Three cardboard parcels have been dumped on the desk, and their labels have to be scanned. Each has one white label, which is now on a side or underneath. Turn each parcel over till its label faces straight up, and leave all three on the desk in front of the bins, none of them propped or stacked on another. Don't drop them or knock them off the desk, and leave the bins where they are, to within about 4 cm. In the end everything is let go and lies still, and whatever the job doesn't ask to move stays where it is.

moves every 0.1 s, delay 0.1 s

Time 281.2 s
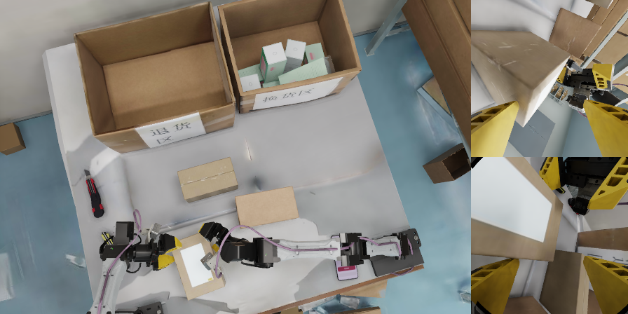C578 R473854251423560521457427553095 L449852239592539501533419548095

R495509494498497504500 L500504500501501498500
R497511495498497502500 L499506498500501499500
R499509494498498502500 L499506496
R502505495498498502500 L496504493497501499500
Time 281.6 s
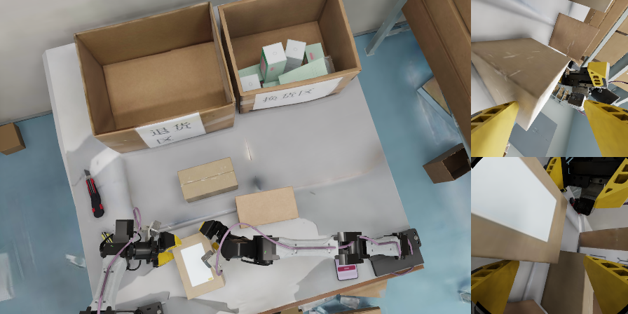C578 R473857252423560520457427553095 L449854240592539502534417544095

R505503494499498502500 L493503491496500499500
R507497495 L492502490494500499500
R507486495499498504500 L492500488493500499500
R506476496499498505500 L493500486492501499500
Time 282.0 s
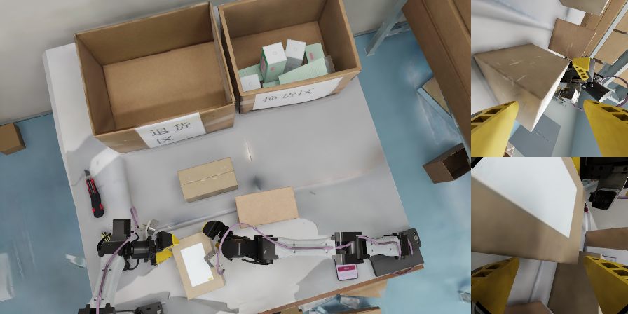C578 R475866251425563520454429553095 L446854242592539504534415540095

R505468497499498507500 L492500485491501499500
R504468497499498506500 L495501485490501499500
R502471497499499506500 L498501485490501499500
R500474497499499506500 L501501485490501499500
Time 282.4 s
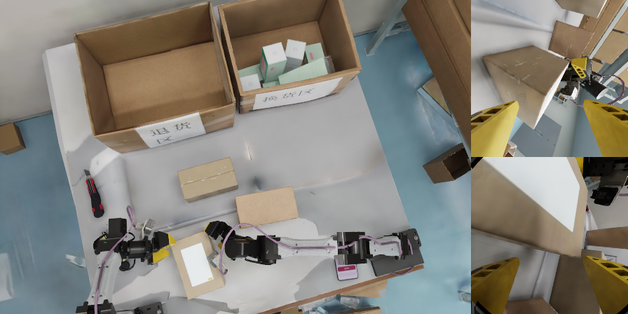C578 R477865251424563519454429553095 L444854242592538504534414539095

R500476497499499505500 L501500486490500499500
R500476497499499505500 L501501486490500499500
R500475497499499505500 L501501487490500499500
R500475497499499505500 L501501487490500499500
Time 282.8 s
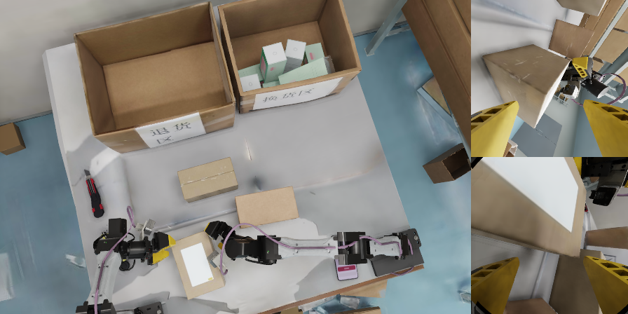C578 R477865251424562519455428553095 L444854241592538504534414538095

R500475497499499505500 L501501487490500499500
R500475497499499505500 L501501487489500499500
R500476497499499504500 L501501487489500499500
R499477497499499504500 L501501487489500499500
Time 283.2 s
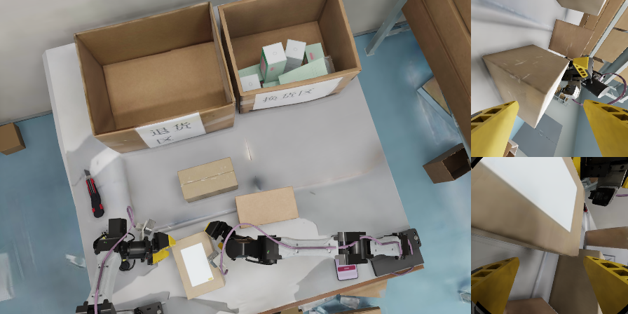C578 R477863251424562519455428553095 L444854241592538504534414538095

R499484498499499503500 L501500487489500499500
R499492498 L501500487490500499500
R499494498 L501500487490500499500
R499495498 L501500488490500499500
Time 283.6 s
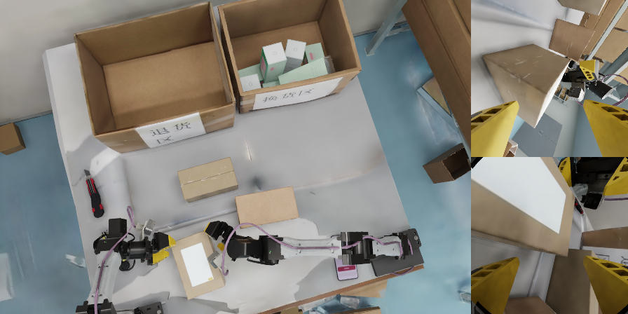C578 R477860251422560518457427553095 L444854241592538504534414538095

R499494499 L501500488489499499500
R499494499 L501500488489499499500
R499494499 L501500488489499499500
R499495499 L501500488489499499500
R499495499 L501500487489499499500
R499494499 L501501488490500499500
R500494499 L501501490492500500500
R499494499 L500501491493500500500
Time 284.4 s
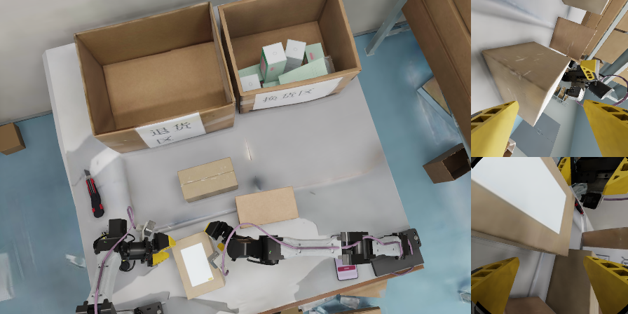C578 R477860251422560518456427553095 L444854240592538503534415541095

R500495499 L500501492494500500500
R500495499 L500501492494500500500
R500495499 L501501492494500500500
R499495499 L501501493494500500500
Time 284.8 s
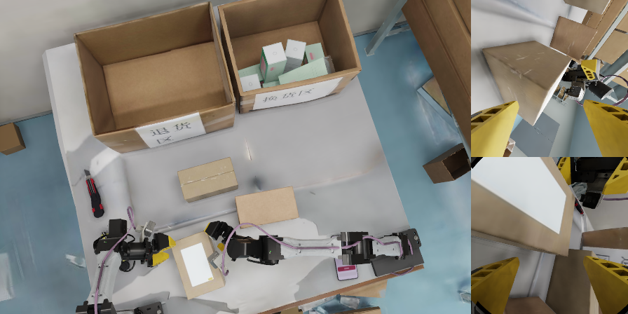C578 R477860251422560518456427553095 L444854240592538502534416542095

R500495499 L501501493494500499500
R500495499 L501501493495500499500
R500495499 L501501493495500499500
R500495499 L501501493495500499500
R500495499 L501501493495500499500
R500496499 L501501493495500499500
R500497499 L501501493495500499500
L500501494496500500500
L500501495497500500500
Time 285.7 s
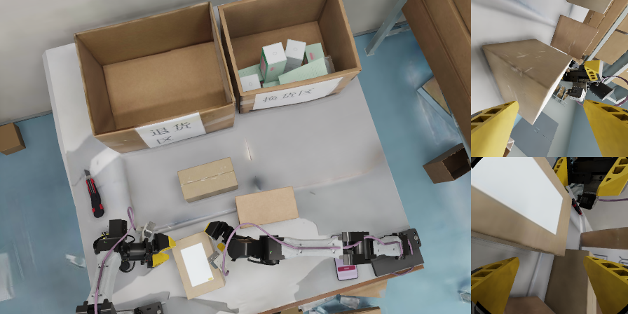C578 R477858251421559518457427553095 L444854239592538501534417544095

L500501496
L500501497
L500501497
L500501497
L500501497
R511494507493504499500 L494503507500498503500
R522487514486508499500 L488505516502496505500
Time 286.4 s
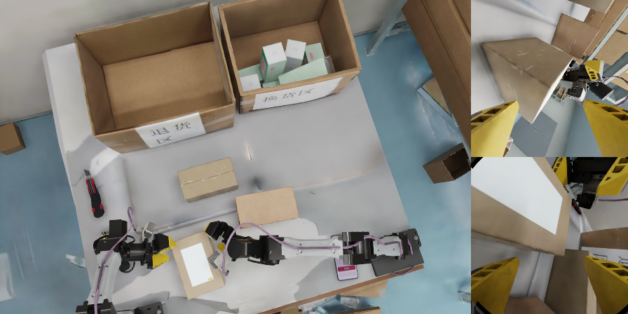C578 R477858251421559517457428554095 L444854239592538501534417545095

R531482519479511498500 L485505525503494507500
R534479522476513498500 L485503531505494509500
R534484520474513497500 L489500534507495510500
R535494516472512495500 L491499534507495510500
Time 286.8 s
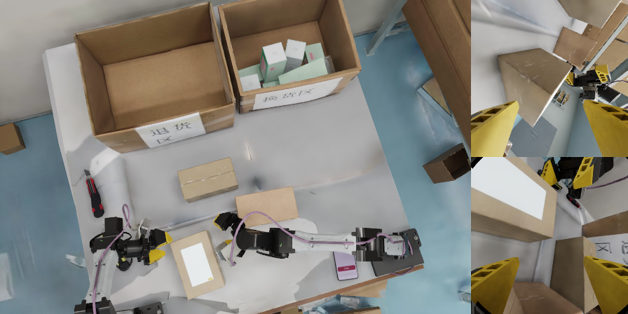C578 R485850256422561515464437569095 L440855244590543506536419546095

R535502514471511493500 L496499533506495510500
R535505514471510492500 L500499532505496509500
R535505515471510493500 L504498532505496509500
R534503516471510493500 L508496532506497508500
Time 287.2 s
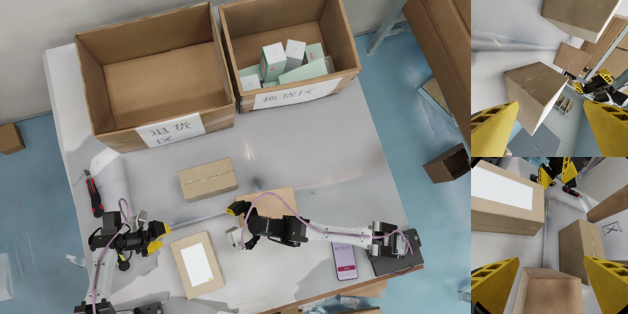C578 R495845263424565508473458587095 L439855251586550511540421546095

R533503517471510494500 L512495531506496508500
R532502518471511494500 L514494532506496507500
R533505518471511494500 L517494532506496506500
R533506519470511493500 L519492533507496506500
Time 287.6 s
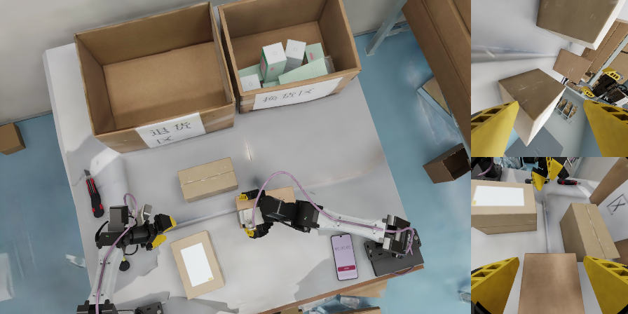C578 R504842271425566500484482597095 L443855257582556513545423546095

R533508519470510493500 L521493533507495506500
R533508520470511494500 L523492533507495505500
R534510519471511494500 L525492533508494505500
R533510518471511494500 L526491534508494504500
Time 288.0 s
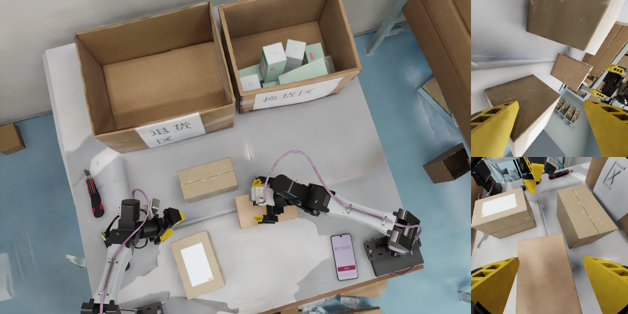C578 R514841280426567492497508600095 L450855262579560515548425546095

R532509517471510494500 L528491534509494504500
R532510516471510494500 L528490535509493503500
R532512513470510494500 L529490535510493503500
R532514511470510494500 L530489535511493502500
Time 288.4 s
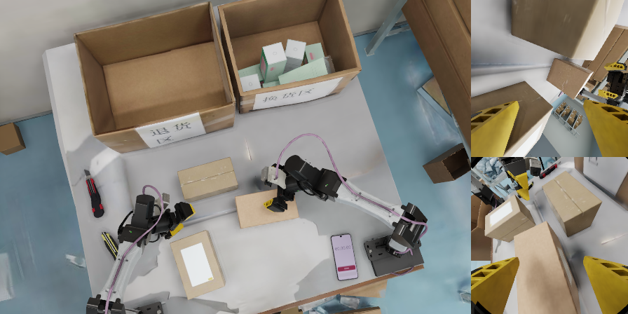C578 R523841290426566486511532594095 L458855267575563519550427546095

R531514508470510495500 L530488535511492502500
R530515507470510495500 L531487535512492502500
R529514504469510495500 L531487535512491501500
R527514502469509495500 L531486535513491501500
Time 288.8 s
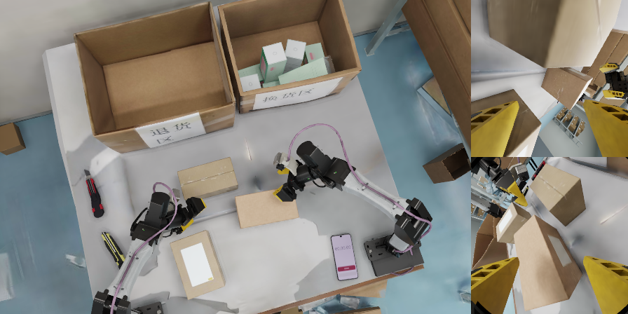C578 R532844296425563479523555580095 L467856272572565524551427546095

R525515499469509495500 L531487534513491500500
R523516496469508495500 L531486534513491500500
R521517493468508495500 L531485533514490499500
R519518492467507495500 L531484532514490499500
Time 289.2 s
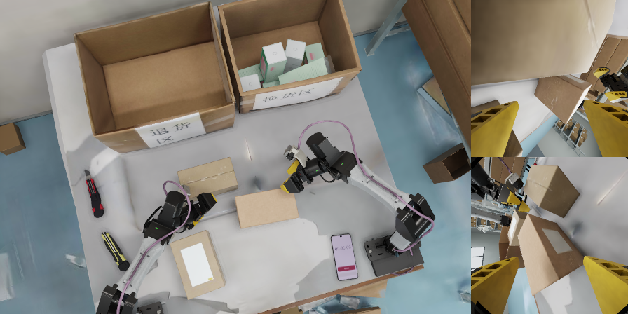C578 R540847299423558472534574558095 L477857277568567531551427545095

R516519490467507495500 L531484530514490498500
R514521489466506495500 L531484530515490498500
R511523487465506494500 L530485528515490498500
R509524486465505494500 L530485526515490498500
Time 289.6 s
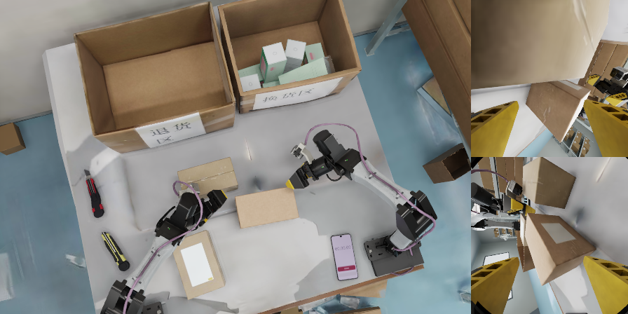C578 R544848298422551465539584537095 L484858280564566538550426544095

R505524485465505494500 L529486523515490497500
R503523485466504495500 L528486520515491497500
R501519488473503496500 L521485518513492497500
R500516490476502496500 L518487515511493497500
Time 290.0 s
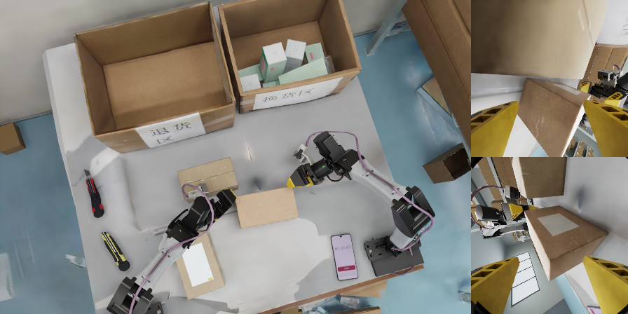C578 R546852294421543456543590511095 L491860282561565546550424542095

R499513491479501497500 L516488513510493496500
R499514491479500497500 L517489512510494496500
R500516491481500496500 L517490510510495496500
R500516491482500496500 L514492508509496497500
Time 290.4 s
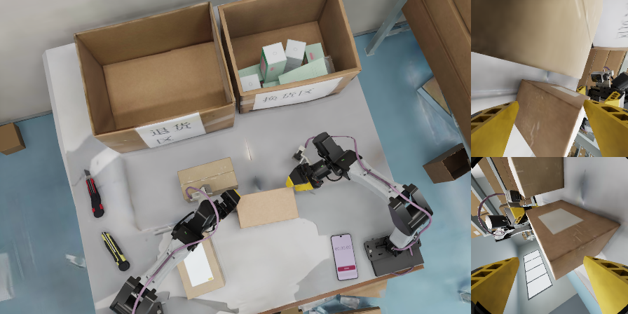C578 R545852293420537452543590497095 L494860282558563551548423541095

R500515491484500496500 L512494507508496497500
R499514491484499497500 L511496505508496498500
R499515492485499497500 L511497504507497498500
R500515492487499497500 L510496505507497497500
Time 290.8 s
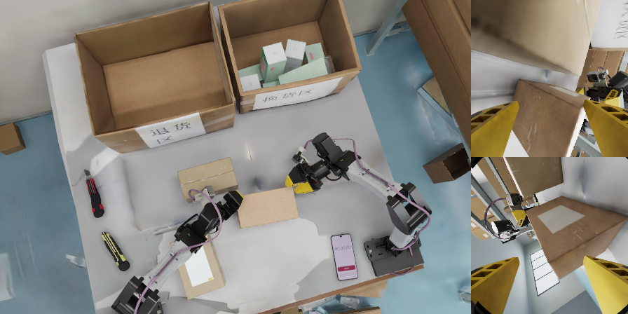C578 R545853292420533450544589488095 L496860282557562554548422540095

R501515493489499497500 L509495506506498497500
R501514493491498497500 L507495506505498497500
R500514494492498497500 L507495506505498497500
R501514494493498497500 L507495506505498498500
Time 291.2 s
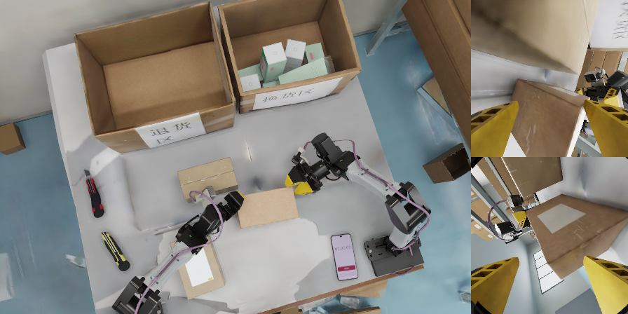C578 R545853292420531449544588484095 L497861282557561555547421539095

R501514494493498497500 L506495506505498498500
R501514494493498497500 L506495506505499498500
R501514494493498497500 L507495506505499498500
R501514494493498497500 L507495506505499498500
R501514494493498497500 L507495506505499498500
R501514494493498497500 L507495506505499498500
R501512495494498497500 L507495506505499498500
R500506496496499498500 L506495505504499498500
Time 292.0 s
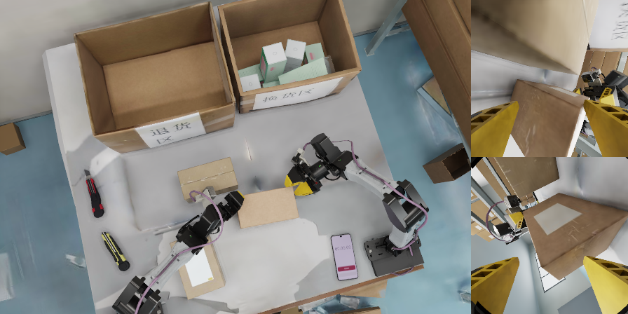C578 R545856291421530447546587481095 L497861282557561555547421539095

R500500497 L504495504503499498500
R499498499 L503495503503499498500
R499498499 L502495502
R500498499 L502495502
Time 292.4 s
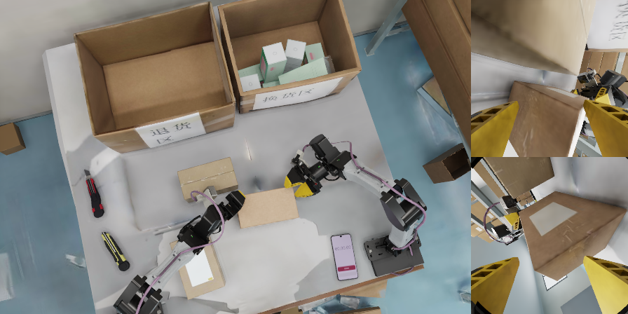C578 R545857291421530446547586479095 L498861283557559557546420537095

R500498499 L501496501
R500498500 L501497501
R500498500 L501497501
R499498499 L501497501
R499498500 L501497501
R500498500 L501497501
R500498500 L501497501
R500498500 L501498500
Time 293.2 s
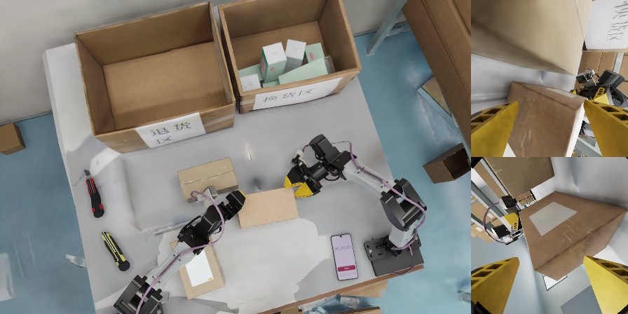C578 R545857291421530446547586479095 L498860283557558558546419537095

R500498500
R500498500
R500498500
hold
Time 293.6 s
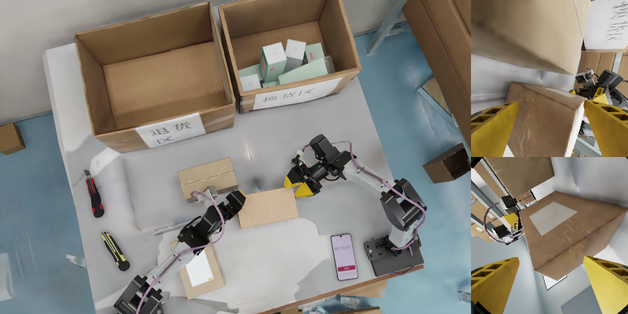C578 R545857291421530446547586479095 L498860283557558558545419536095

R492498498501500501500 L509497501500501499500
R484497497 L519495503500502498500
R483495496502499503500 L523489502502503496500
R486495498503499504500 L523482502503504494500
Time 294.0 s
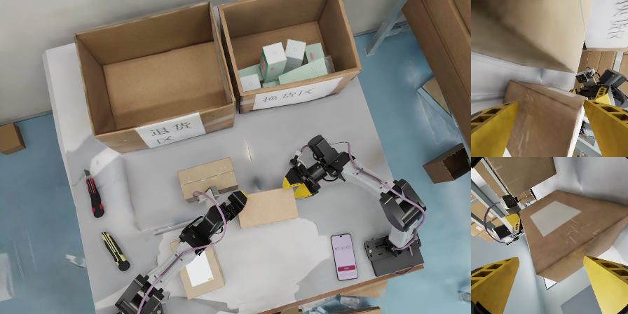C578 R543856289422529445547586479095 L501861283558558558545419536095

R490494502504499505500 L519475501504504492500
R490492501505498507500 L522470501505505491500
R489491493505494508500 L525463491506501488500
R488490486505489510500 L528457480507498486500
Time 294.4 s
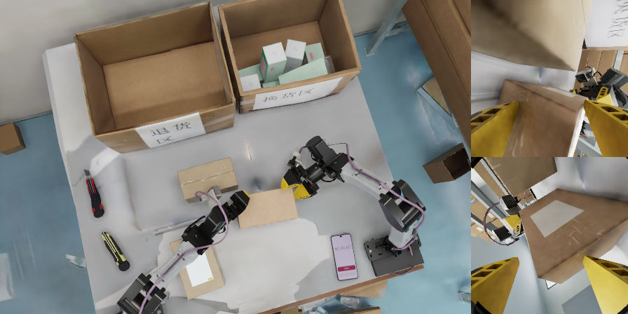C578 R542856289422529445547585478095 L502861283557558558546419536095

R489485477509486512500 L530452468511494486500
R489481468513483514500 L532446456515494485500
R491481472511486513500 L533446465514498484500
R491478473513487514500 L533441471515498482500
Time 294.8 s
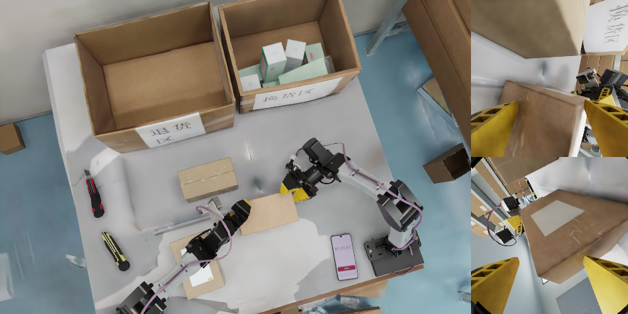C578 R542856284426529439547587485095 L502861274548557567545419536095

R493473472516488516500 L533438472517496482500
R493473476515489515500 L531438478516498481500
R495469471517488516500 L533435471517497481500
R494473478513491516500 L531436484514500479500
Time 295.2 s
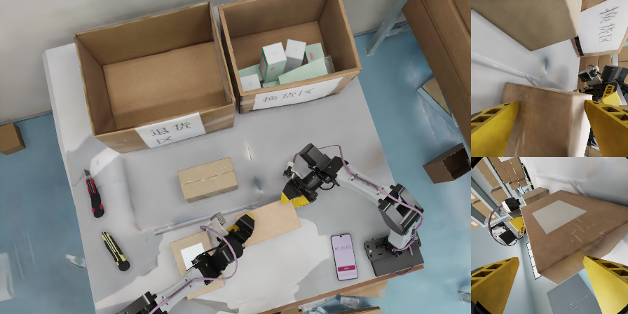C578 R542854278431532436546589495095 L504860265541553574547418533095

R495472477513491516500 L530436483515499479500
R497470476517492517500 L530435482517501482500
R499466474522493519500 L529433480521502485500
R497468479519495518500 L528435486519503484500
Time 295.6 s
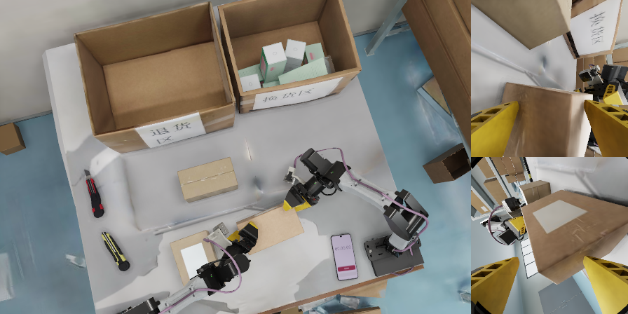C578 R544852273433536435543590505095 L506858259536548580549417527095

R496468483521496520500 L525436488520503486500
R495471486522497521500 L523438489522503488500
R498473478525497521500 L526441481524503490500
R500472474526498521500 L528443475525503490500
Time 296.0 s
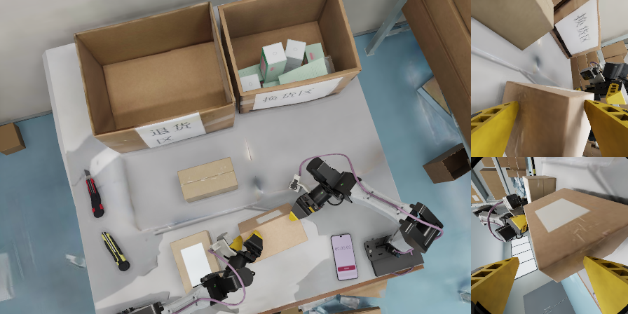C578 R547847265431541440534591523095 L509854252536537586555418513095

R500476472527499521500 L528450471525503491500
R499480473527500521500 L528458470525503493500
R499486473526501521500 L528469468524502494500
R498490474526502521500 L527476466523502495500
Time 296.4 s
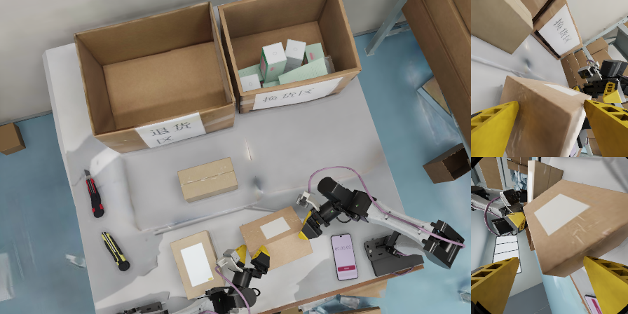C578 R553846254430546446527588539095 L514851243535523591561421496095

R493487485521503520500 L523477474518503493500
R492493487519504518500 L521486475515504494500
R492500488518505517500 L521494474513504496500
R492499491516505516500 L520495477511505496500
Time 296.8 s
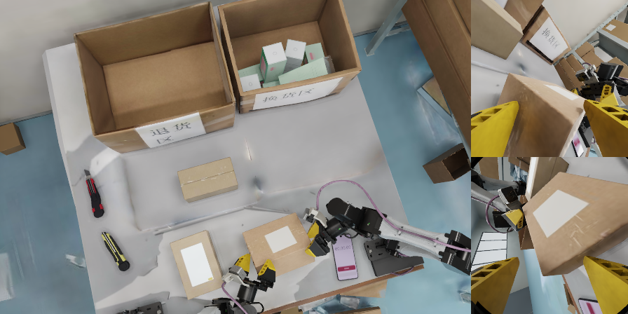C578 R557850244427549452520583553095 L517852235533507594565426483095

R492503494512506513500 L519501478507505497500
R490502501509508511500 L515503484504503497500
R491499501507508510500 L512499489502501496500
R493500505506508508500 L507500494502499497500
